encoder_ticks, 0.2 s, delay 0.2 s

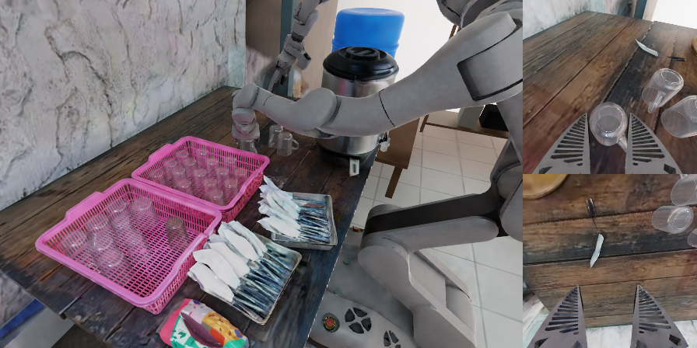R joints 68 -42 -155 -60 -40 42 5, 665 -457 201, 39 -5 -92, 15 99 0, 101. L joints 0 2 49 -48 -6 38 -41, 659 -136 67, 29 -58 -76, -89 -45 0, 72. Camera 150 787 681, 35 -72 -60, -90 -43 0
2821,1571,279,1361,1593,2530,2109,101,2044,2068,2600,1501,1976,2480,1587,72

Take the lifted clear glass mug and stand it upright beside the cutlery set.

2826,1573,283,1377,1617,2556,2107,102,2046,2081,2596,1459,1976,2512,1582,66
